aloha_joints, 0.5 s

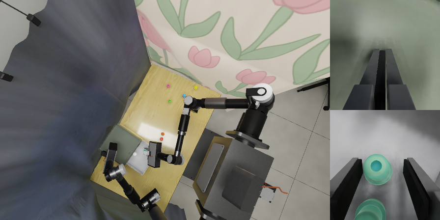R joints 145 -106 -6 85 22 -87 -98, 412 131 116, 54 20 -82, 36 -93 1, 32. L joints -123 -94 123 -102 -14 106 -52, 609 194 229, 37 -21 -91, 15 -95 28, 0. Camera 353 -54 1359, 5 -11 -99, -90 -43 0
[-2.146, -1.634, 2.150, -1.784, -0.238, 1.850, -0.906, 0.00, 2.533, -1.853, -0.106, 1.478, 0.376, -1.511, -1.718, 0.39]

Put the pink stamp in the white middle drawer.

[-2.146, -1.634, 2.150, -1.784, -0.238, 1.850, -0.906, 0.00, 2.510, -1.820, 0.055, 1.639, 0.369, -1.715, -1.509, 0.40]
